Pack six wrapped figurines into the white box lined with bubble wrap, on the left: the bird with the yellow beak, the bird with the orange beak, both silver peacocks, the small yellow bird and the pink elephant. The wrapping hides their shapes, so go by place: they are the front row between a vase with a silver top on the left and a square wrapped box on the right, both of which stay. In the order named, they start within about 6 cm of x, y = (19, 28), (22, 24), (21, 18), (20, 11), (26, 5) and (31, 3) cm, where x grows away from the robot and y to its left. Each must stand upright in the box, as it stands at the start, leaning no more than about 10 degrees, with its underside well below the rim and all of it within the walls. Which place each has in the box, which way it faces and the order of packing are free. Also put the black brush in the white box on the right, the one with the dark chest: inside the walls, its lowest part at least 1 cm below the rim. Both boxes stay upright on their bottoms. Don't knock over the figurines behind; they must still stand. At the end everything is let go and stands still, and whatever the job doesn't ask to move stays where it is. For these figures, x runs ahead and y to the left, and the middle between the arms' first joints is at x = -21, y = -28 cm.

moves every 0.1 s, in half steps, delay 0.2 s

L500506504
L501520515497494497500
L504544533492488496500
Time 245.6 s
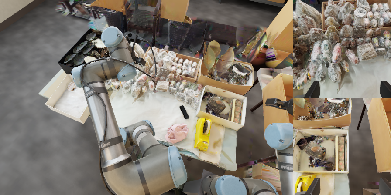C559 R649660330519588544593498464087 L484663400521588543591498459087

L508568548487482494500
L513592557485478495500
L523610560485474493500
L535626559485470493500
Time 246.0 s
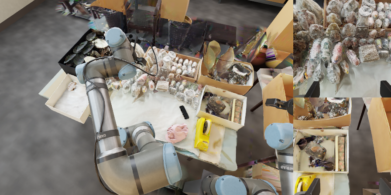C559 R649660330519588544593498464087 L485672406520590540594494467087

L544638554483468494500
L552646542483466496500
L556648530484466497500
L559642516489468498500
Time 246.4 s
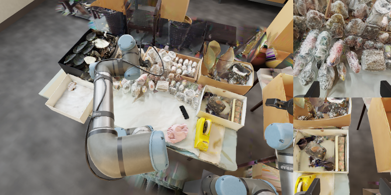C559 R649660330519588544593498464087 L491695417517593534598487486087

L557632504489470500500
L553618493492474501500
L545598489494476500500
L534574487496482500500
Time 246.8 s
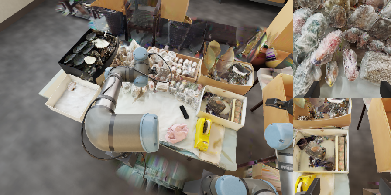C559 R649660330519588544593498464087 L502720419511595530599486507087

L521544492497488499500
L507520497
L502506499
hold
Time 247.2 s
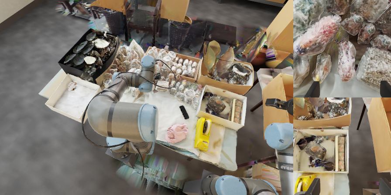C559 R649660330519588544593498464087 L508732418508596528597486518087

hold
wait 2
L500512504500502500465
L501522508500502500465
L502532510500502500466
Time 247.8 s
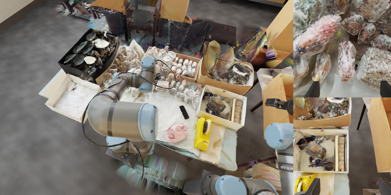C559 R649660330519588544593498464087 L508733418508596528597486518087

L502532510500500500481
L501532508
L501530508
L502524506
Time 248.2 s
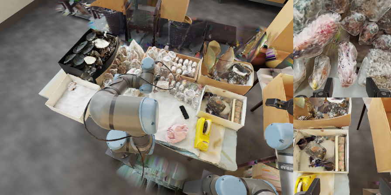C559 R649660330519588544593498464087 L508738419509596528598486517052

L503524507
L503526507
L502532510
L503532507
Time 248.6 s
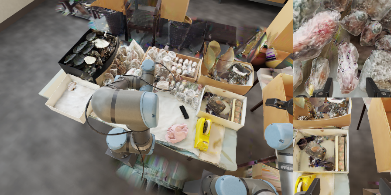C559 R649660330519588544593498464087 L508743421509596528598486517052

L502526506
L501518504
L501512504
L501506502500500500460
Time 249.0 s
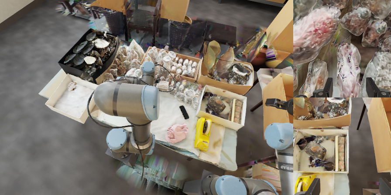C559 R649660330519588544593498464087 L509748422509596528598486517052

L501504502500500500460
L500502500500500500460
L501502502500500500462
L500482500498500501462
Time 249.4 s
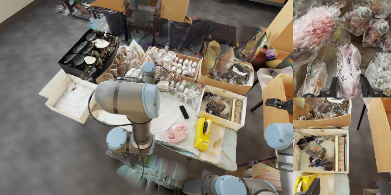C559 R649660330519588544593498464087 L509749423509596528598486517038

L500460500498500501462
L496422501
L493398503
L467388504
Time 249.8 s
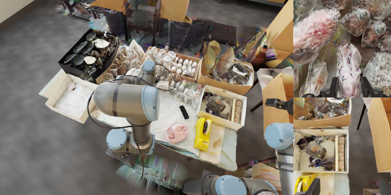C559 R649660330519588544593498464087 L509745422508596527598487517038

L446392503
L422402504
L416406504
L408414505
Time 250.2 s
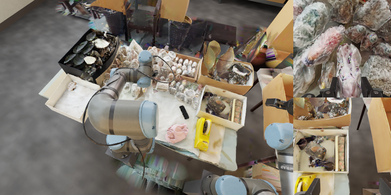C559 R649660330519588544593498464087 L502726422508596527598487517038

L408414505
L442446505
L475474503
hold
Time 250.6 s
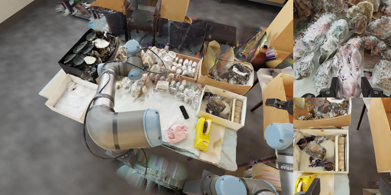C559 R649660330519588544593498464087 L486711423508596527598487518038

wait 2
L496498501
L484500502501502502490
L465502504499504503490
L446506503497506503490
L429510503497508503490
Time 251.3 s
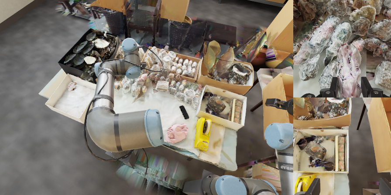C559 R649660330519588544593498464087 L483710424508596527598487517038

L413512501495510504490
L399514498495512504490
L388514491493512505490
L379514486494514502490
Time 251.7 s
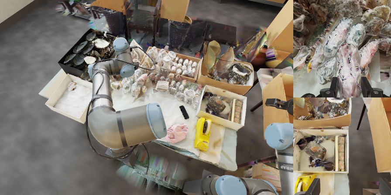C559 R649660330519588544593498464087 L469711424507597525599490512038

L372516478493516503490
L365516470494516500490
L363516460494516500490
L361516450495516498490
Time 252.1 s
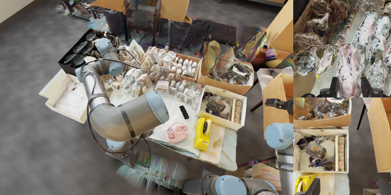C559 R649660330519588544593498464087 L447714421507598520600492503038

L365514442497518497490
L368514434499518496490
L374514428499518496490
L382512420500518496490
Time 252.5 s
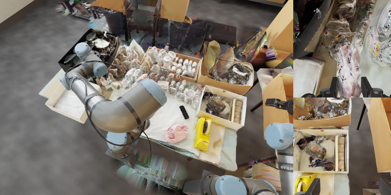C559 R649660330519588544593498464087 L422717412510598516599491492038

L391512415500518496490
L401510413502516495490
L410510414505514496490
L421508414507514495490
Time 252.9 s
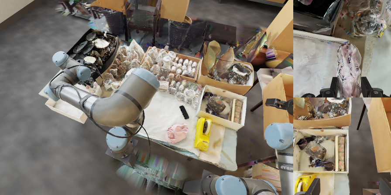C559 R649660330519588544593498464087 L400719397515598515597488481038

L430508417507514495490
L443508423505512496490
L451504431506510498490
L460504440506508498490
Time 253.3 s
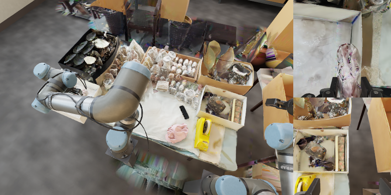C559 R649660330519588544593498464087 L386721381519597517595486472038

L471504451506506498490
L480502465504504499490
L488500479
L496500491
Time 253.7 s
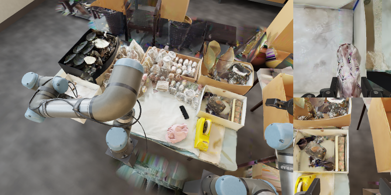C559 R649660330519588544593498464087 L379721371521596519593486467038

hold
hold
hold
hold
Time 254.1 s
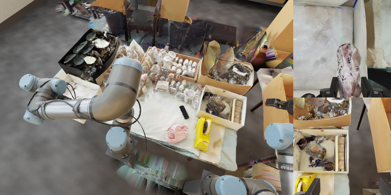C559 R649660330519588544593498464087 L378721369521596520593486466038

L500514500
L500524500
L500534500
L500534500
L500534500
L500534500
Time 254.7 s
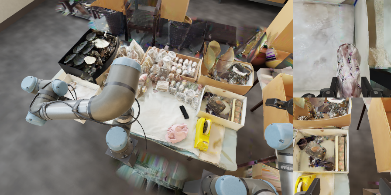C559 R649660330519588544593498464087 L378726369521596520593486466038

L500534500
L500528500
L500526500
L500528500
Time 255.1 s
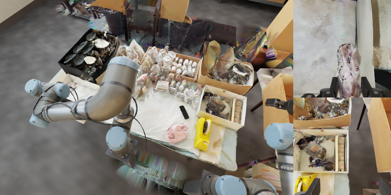C559 R649660330519588544593498464087 L378732369521596520593486466038

L500534500
L500534500
L500534500
L500534500
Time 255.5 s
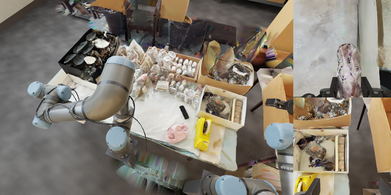C559 R649660330519588544593498464087 L378737369521596520593486466038

L500534500
L500526500
L500518500
L500512500
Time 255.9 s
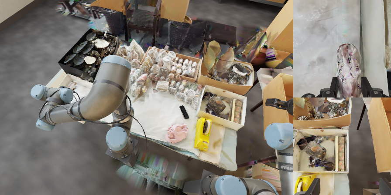C559 R649660330519588544593498464087 L378743369521596520593486466038

L502510499500500500514
L502506499500500500511
L500504500500500500511
L500502500500500500507
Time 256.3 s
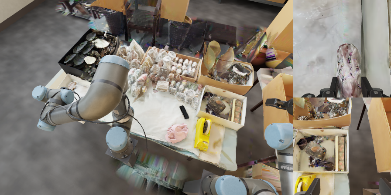C559 R649660330519588544593498464087 L378745369521596520593486466040

L494480496
L491458493
L488430496
L493418505
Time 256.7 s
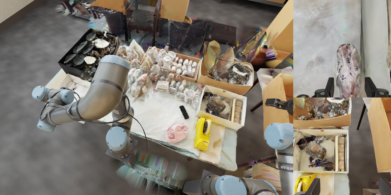C559 R649660330519588544593498464087 L378743369521596520593486466049

L504418528500500500519
L518428549500500500519
L517460540502500499518
L507482519501500502506
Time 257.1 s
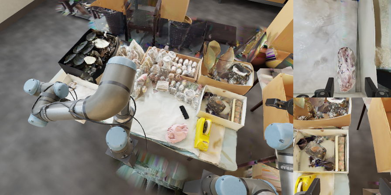C559 R649660330519588544593498464087 L377729371522596519593486466055

hold
hold
hold
hold
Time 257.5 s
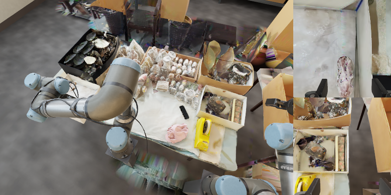C559 R649660330519588544593498464087 L379726374521596520593487466068

L507500506
L526502524
L557504549501496502500
L589508571503492503500
L615510585504490505500
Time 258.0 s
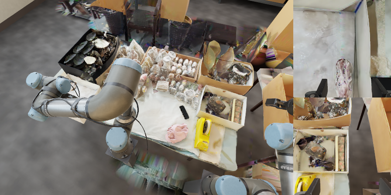C559 R649660330519588544593498464087 L382726377521596520593487466068

L640512588506490504500
L663514586507488502500
L680516575509488501500
L690516561510488498500
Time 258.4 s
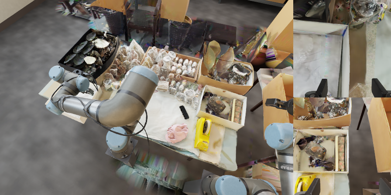C559 R649660330519588544593498464087 L404728392517596523595490472068

L693516541511490496500
L688518523512490491500
L676518507510492492500
L654516495509492490500
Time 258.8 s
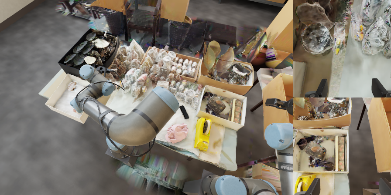C559 R649660330519588544593498464087 L438731402517594531597490478068

L628512488507494491500
L595510486505496492500
L560506488504498494500
L526504495
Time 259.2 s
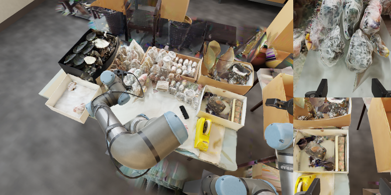C559 R649660330519588544593498464087 L465734401520591537597485482068

L506500500
hold
hold
hold
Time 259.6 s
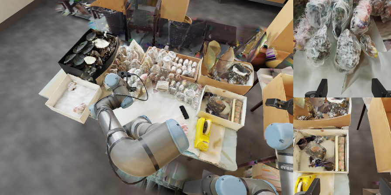C559 R649660330519588544593498464087 L471735400522590538597484482068

L502510506
L506522511
L507532512
L507532512
L505524509
L505524509
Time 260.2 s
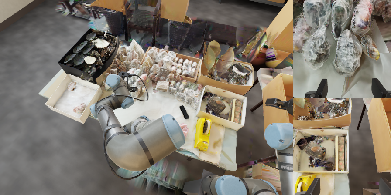C559 R649660330519588544593498464087 L472738402522590538597484482068

L505526509
L507532512
L509532512
L506526511
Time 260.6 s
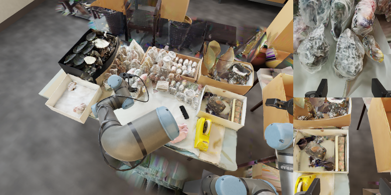C559 R649660330519588544593498464087 L473743404522590538597484482068

L505526509
L506526511
L508530510
L509530512
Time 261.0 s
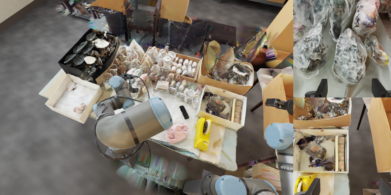C559 R649660330519588544593498464087 L474748406522590538597484482068

L506530511
L507532512
L505526509
L505518507
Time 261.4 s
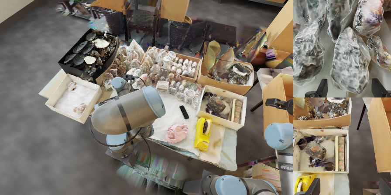C559 R649660330519588544593498464087 L475753408522590538597484482068

L503512503
L503508501498500501460
L500504500498500501460
L500502500500500500460
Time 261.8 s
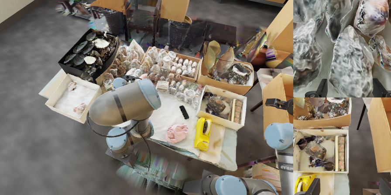C559 R649660330519588544593498464087 L476756410522590538597484482067

L500500500501500502460
L494488489501500502460
L489474476500500500460
L488434479
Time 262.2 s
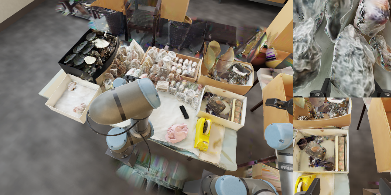C559 R649660330519588544593498464087 L476757409522590538597484482059

L493406488
L484390480
L473398461
L459410443
